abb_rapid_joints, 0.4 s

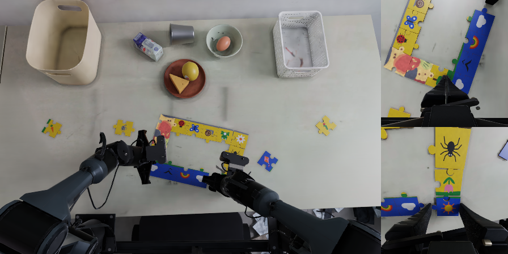R joints 54 97 -37 3 36 68, 136 -111 16, -1 1 -100, -28 -96 0, 61. L joints -25 103 -38 -44 27 98, 229 119 15, 5 -35 -94, -100 -10 -1, 0. Camera 156 7 834, 21 -1 -98, -1 -100 0
T_ROB_R: MoveAbsJ [54.4,96.8,-37.1,2.9,36.0,67.7], vmax, fine, tool0;
T_ROB_R: g_MoveTo 61.2;
T_ROB_L: MoveAbsJ [-25.2,102.6,-37.7,-43.7,27.0,97.7], vmax, fine, tool0;
T_ROB_L: g_MoveTo 0.0;

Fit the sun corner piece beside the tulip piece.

T_ROB_R: MoveAbsJ [54.3,97.4,-36.8,3.1,35.0,67.5], vmax, fine, tool0;
T_ROB_R: g_MoveTo 59.4;
T_ROB_L: MoveAbsJ [-25.2,103.4,-37.9,-42.0,27.5,96.6], vmax, fine, tool0;
